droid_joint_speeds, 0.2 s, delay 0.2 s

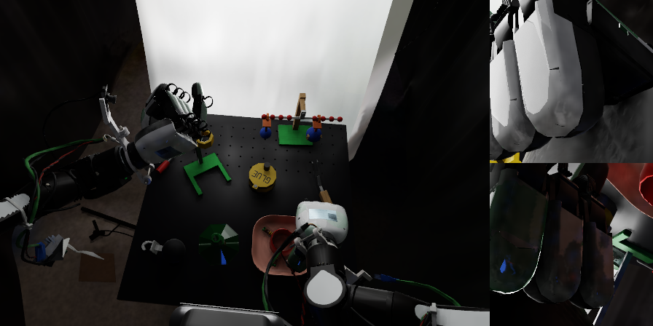R joints -31 -62 31 -88 -72 49, 357 -126 48, 14 49 -86, -96 27 0, 69, tips 36 119 72, 38 25 79, 24 75 5, 40 72 -8, 55 71 -20. L joints 35 -63 81 38 -70 121, 561 130 270, 98 -17 -13, -13 -95 30, 49, tips 17 -109 82, 17 -34 85, 14 -73 18, 31 -74 7, 48 -74 -3. Camera 138 -16 740, 51 3 -86, 7 -100 1

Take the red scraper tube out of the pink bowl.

[-0.01, -0.16, 0.10, 0.00, -0.06, 0.01, 0.20, 0.000, 0.000, 0.000, 0.000, 0.000, 0.000, 0.000, 0.000, 0.000, 0.000, 0.000, 0.000, 0.000, 0.000, 0.000, 0.00, 0.00, 0.00, 0.00, 0.00, 0.00, 0.43, 0.000, 0.000, 0.000, 0.000, 0.000, 0.000, 0.000, 0.000, 0.000, 0.000, 0.000, 0.000, 0.000, 0.000, 0.000]
